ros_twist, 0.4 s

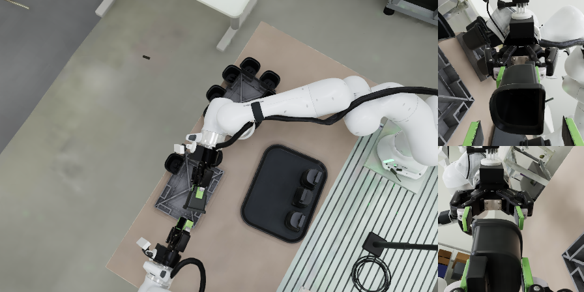R 602 207 180, -28 95 -12, 44 2 -90, 45. L 586 298 181, 12 -99 -1, -41 -6 91, 77. Camera 465 289 1528, 11 -19 -97, -86 -51 0

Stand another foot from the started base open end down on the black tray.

right_twist: {linear: {x: -0.149, y: -0.097, z: -0.005}, angular: {x: -0.66, y: -0.62, z: 0.50}}
right_gripper: {position: 0.005}
left_twist: {linear: {x: 0.046, y: -0.010, z: -0.013}, angular: {x: 0.37, y: -0.30, z: -0.25}}
left_gripper: {position: 0.076}
